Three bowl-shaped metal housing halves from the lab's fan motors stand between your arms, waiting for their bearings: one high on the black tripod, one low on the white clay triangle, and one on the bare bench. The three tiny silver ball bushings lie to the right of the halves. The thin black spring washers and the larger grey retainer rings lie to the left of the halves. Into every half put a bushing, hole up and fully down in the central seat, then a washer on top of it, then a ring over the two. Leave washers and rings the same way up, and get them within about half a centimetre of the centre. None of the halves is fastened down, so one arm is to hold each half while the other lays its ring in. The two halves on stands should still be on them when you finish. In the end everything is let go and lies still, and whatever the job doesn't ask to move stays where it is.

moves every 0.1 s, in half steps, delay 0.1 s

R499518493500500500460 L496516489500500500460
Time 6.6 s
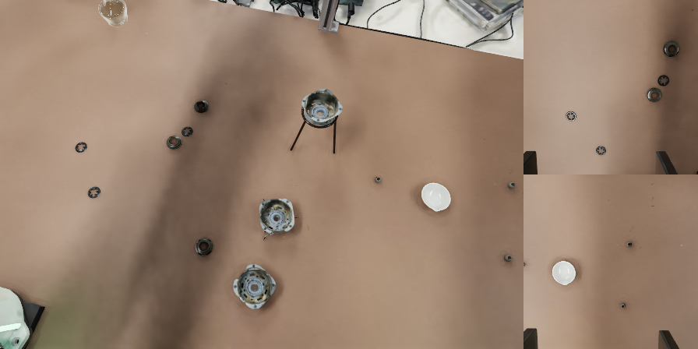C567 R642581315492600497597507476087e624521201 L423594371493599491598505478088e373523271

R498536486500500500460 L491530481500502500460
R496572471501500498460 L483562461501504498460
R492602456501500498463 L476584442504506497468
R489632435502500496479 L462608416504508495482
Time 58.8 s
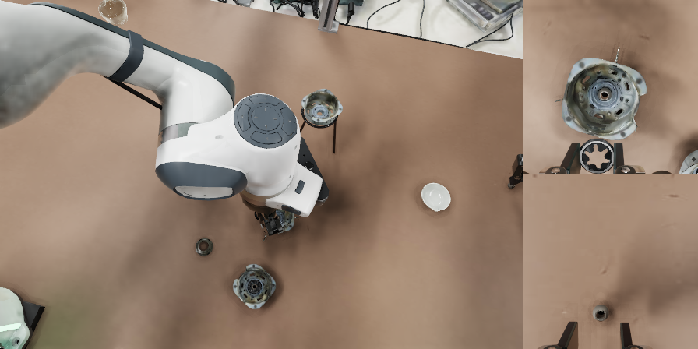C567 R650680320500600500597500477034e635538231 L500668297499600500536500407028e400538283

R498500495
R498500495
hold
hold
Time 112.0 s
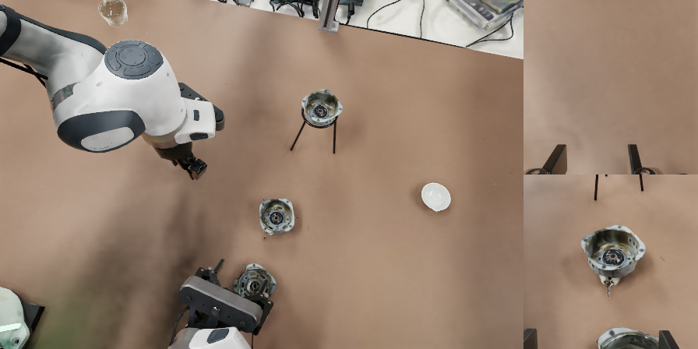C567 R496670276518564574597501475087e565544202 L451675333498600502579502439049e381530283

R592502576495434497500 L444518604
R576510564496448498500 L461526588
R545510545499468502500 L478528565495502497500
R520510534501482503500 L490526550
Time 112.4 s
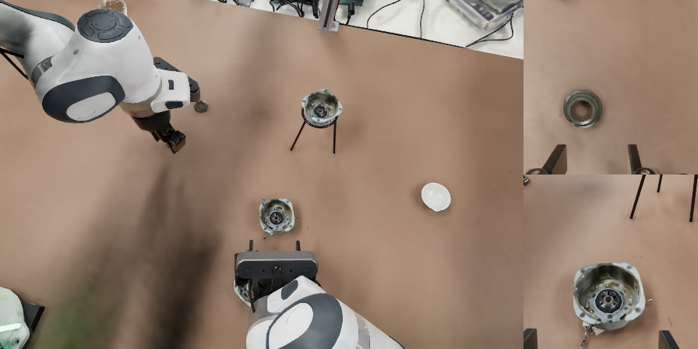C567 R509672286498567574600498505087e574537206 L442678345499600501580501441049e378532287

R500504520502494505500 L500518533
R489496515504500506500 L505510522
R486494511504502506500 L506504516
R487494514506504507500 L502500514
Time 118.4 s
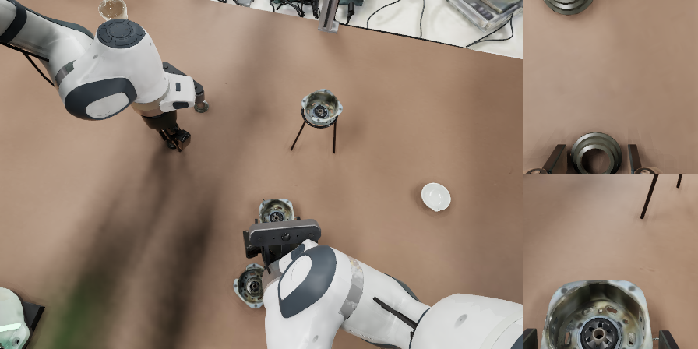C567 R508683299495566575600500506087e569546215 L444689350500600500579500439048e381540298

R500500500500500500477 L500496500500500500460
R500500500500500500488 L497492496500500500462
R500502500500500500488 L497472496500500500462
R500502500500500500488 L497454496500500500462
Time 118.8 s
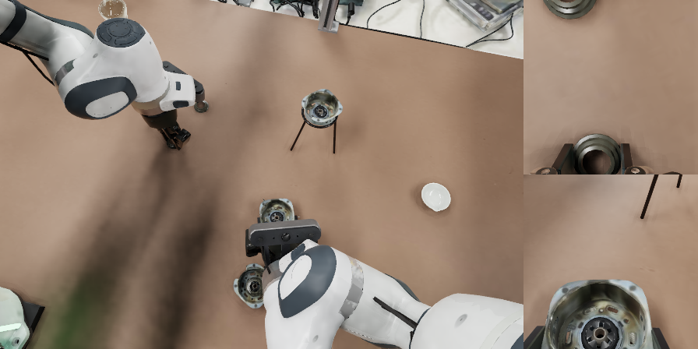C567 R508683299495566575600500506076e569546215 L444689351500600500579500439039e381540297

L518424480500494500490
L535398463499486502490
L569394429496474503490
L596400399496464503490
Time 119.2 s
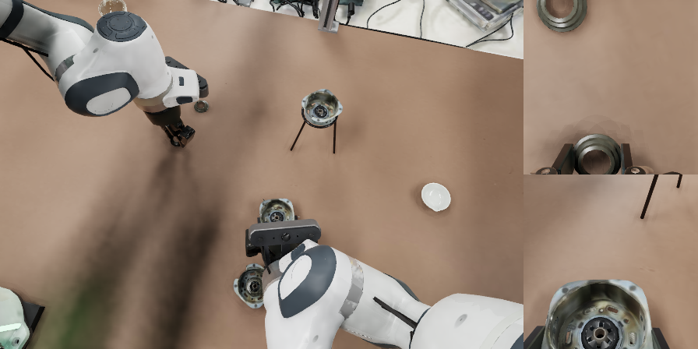C567 R508683299495566575600500506076e569546215 L450681349501600501582499443039e382537294

L619420379496456503490
L628440368496452503490
L632454370496448505490
L631460376494444504490
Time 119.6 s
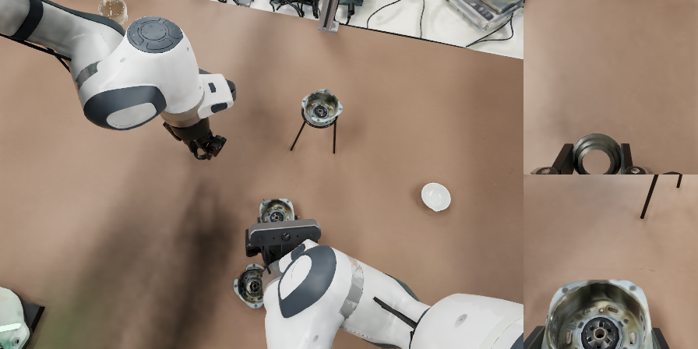C567 R508683299495566575600500506076e569546215 L473673328501600502594500466039e389534285

L632464383494444504490
L634472388495444502490
L627488398493452501490
L622504405490458502490
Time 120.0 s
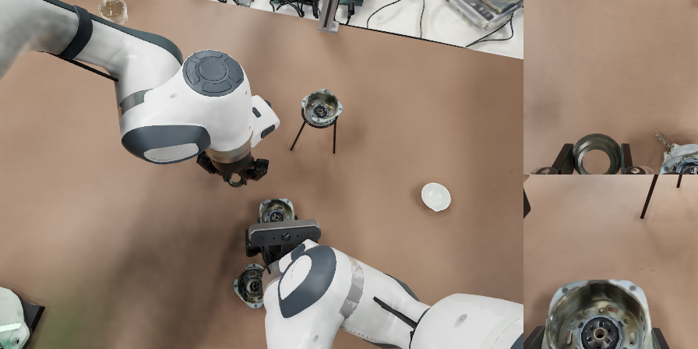C567 R508683299495566575600500506076e569546215 L493668311501600504600499492039e398536280

L602516424490468502490
L586524439490474502490
L562524458492482503490
L543520474494488504490
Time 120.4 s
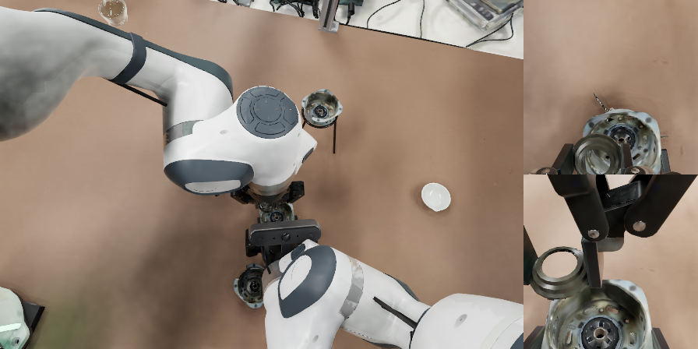C567 R508683299495566575600500506076e569546215 L506671301502600502600498504039e406540280

L523510489496494505490
L512500497496496505490
L504494502497498505490
L499492502
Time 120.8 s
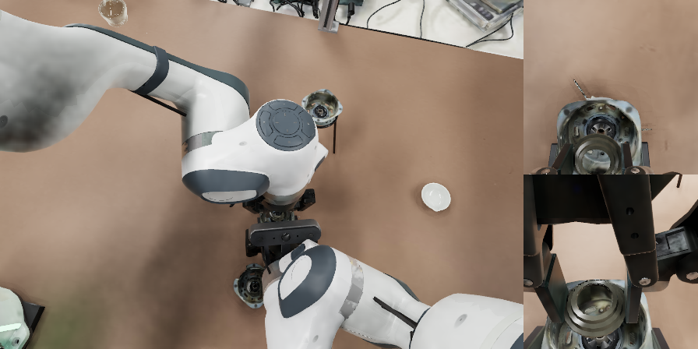C567 R508683299495566575600500506076e569546215 L508673300502600501600498506039e409542280

L498492499
L499494497
L501494498
L502496496
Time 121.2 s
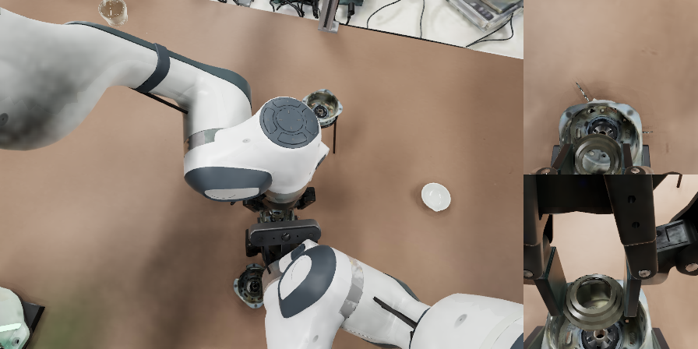C567 R508683299495566575600500506076e569546215 L508672301500600501600500506039e409542280

L503498495
L501500494
L501502494
L500502496
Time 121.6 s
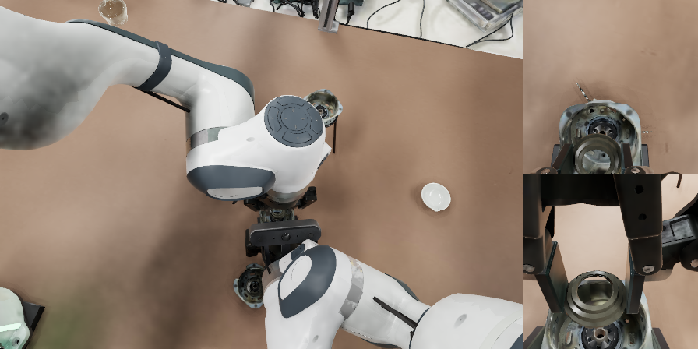C567 R508683299495566575600500506076e569546215 L508672300499600501600501506039e409542280

L500500496
hold
hold
hold
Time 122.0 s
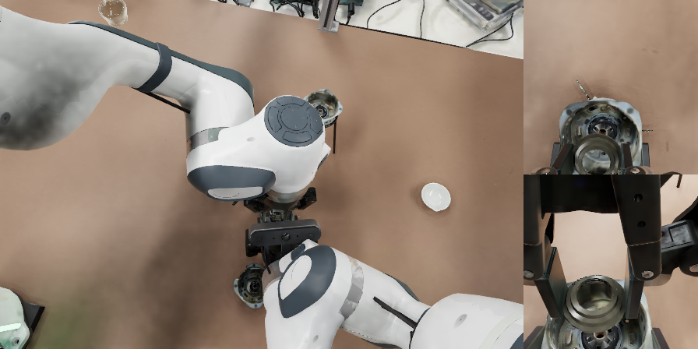C567 R508683299495566575600500506076e569546215 L508672300499600500600501507039e409543280

hold
L500506500
L497512501500504500490
L497520501
L499528502500506500490
L501526503
L502522505
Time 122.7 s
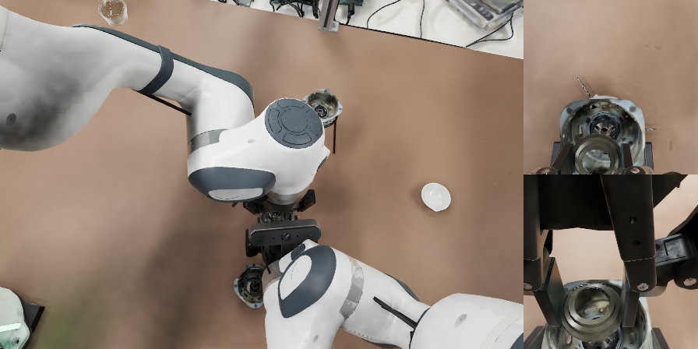C567 R508683299495566575600500506076e569546215 L507675299498600499600502506039e410544281

L505520509
L506514510504504495490
L506510511504504495490
L506508511504504495490
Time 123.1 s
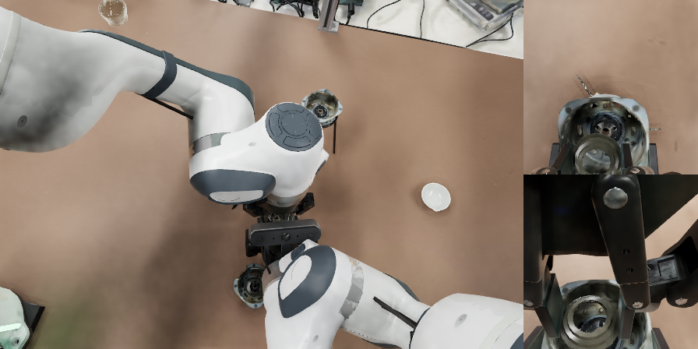C567 R508683299495566575600500506076e569546215 L508676298498600498600502506039e410545281

L503506512504504497490
L503506512504504497490
L503508512
L503508512
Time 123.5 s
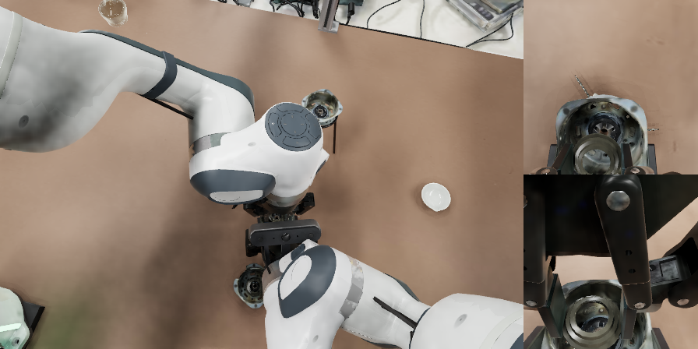C567 R508683299495566575600500506076e569546215 L508677299499600498600501505039e411545282

L501508507
L500506504
hold
L499504502
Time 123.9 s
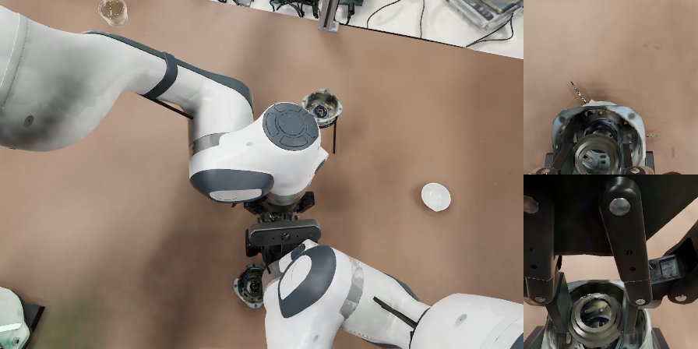C567 R508683299495566575600500506076e569546215 L508678300500600499600500504039e411545282

L500506500
L500510500
L500516500
L500516500
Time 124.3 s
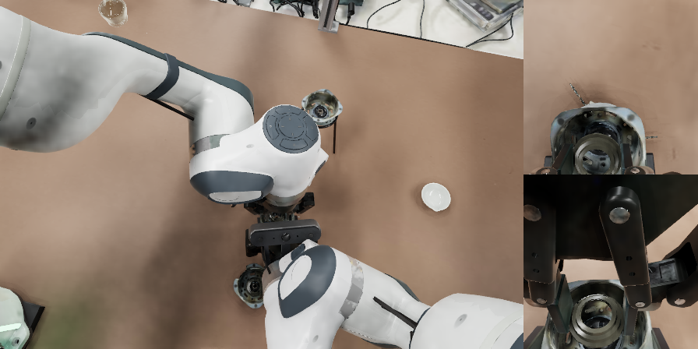C567 R508683299495566575600500506076e569546215 L508679300500600499600500503039e411546282

L500514500
L500508500
hold
hold
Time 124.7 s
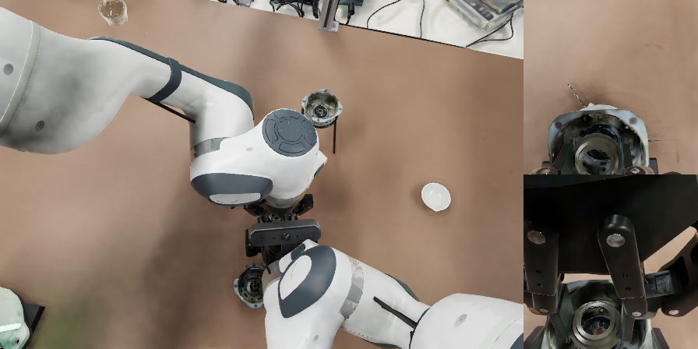C567 R508683299495566575600500506076e569546215 L508681300500600499600500503039e412547283

hold
hold
hold
hold
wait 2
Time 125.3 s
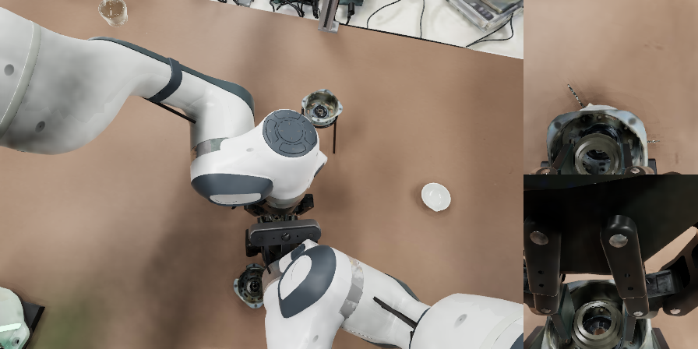C567 R508683299495566575600500506076e569546215 L508681300500600499600500504039e412547283

hold
hold
L498500499500500500514
L498500499500500500506
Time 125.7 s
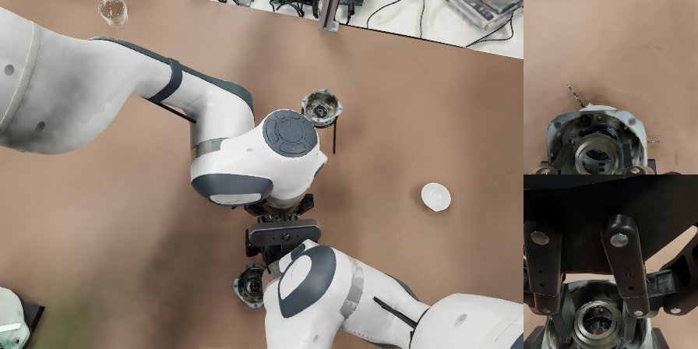C567 R508683299495566575600500506076e569546215 L508681300500600499600500504041e412547283

L498500499500500500506
hold
hold
hold
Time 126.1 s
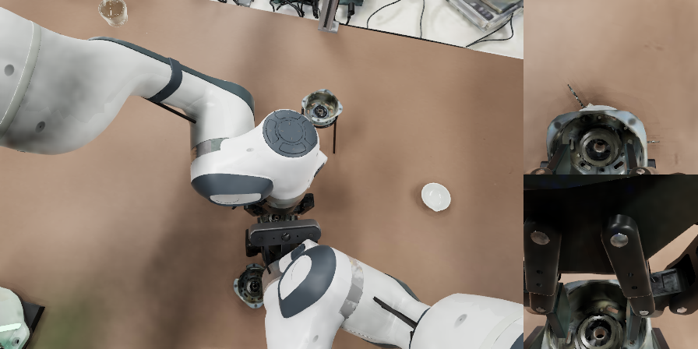C567 R508683299495566575600500506076e569546215 L508681300500600499600500504044e412547283

hold
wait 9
R500502500500500500514 L498500499500500500489
R500502500500500500512 L498500499500500500489
R500502500500500500512 L498500499500500500490
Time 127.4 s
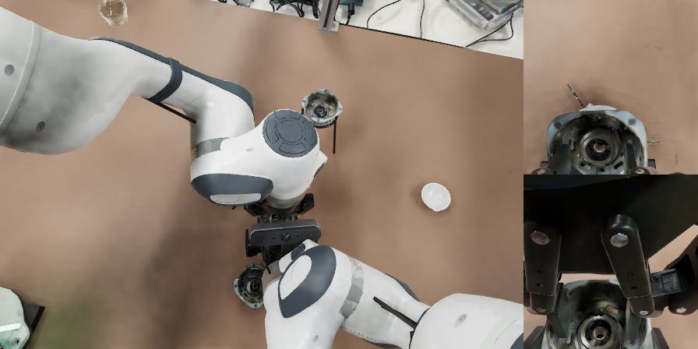C567 R508683299495566575600500506085e568546215 L508681300500600499600500504034e412547283

R500500500500500500505
R500494500
R499490502
R500488500
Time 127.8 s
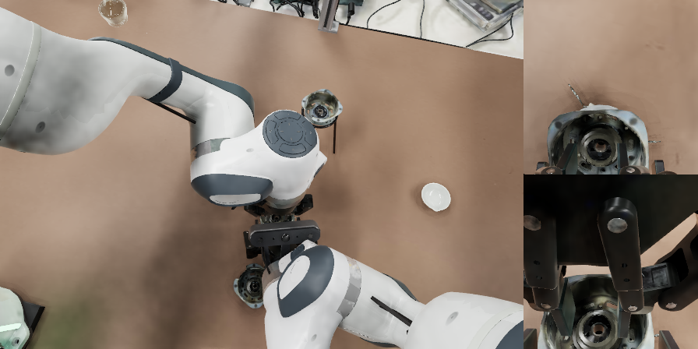C567 R508684299495566575600500506087e568547215 L508681300500600499600500504033e412547283

R501490498
R503490499
R504492497
R504492497
R504492497
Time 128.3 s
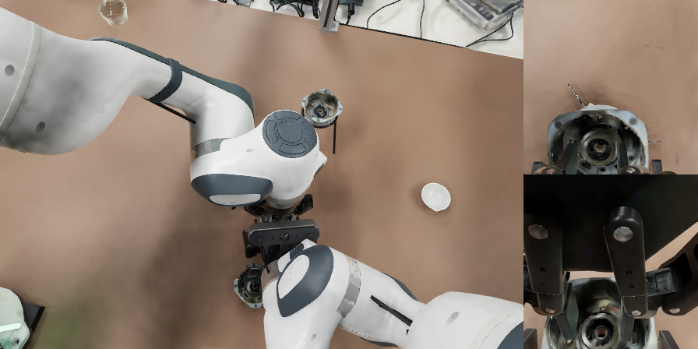C567 R508684300495566575600500506087e568547215 L508681300500600499600500504033e412547283

R506496496
R506498496
R507500494
R506500496
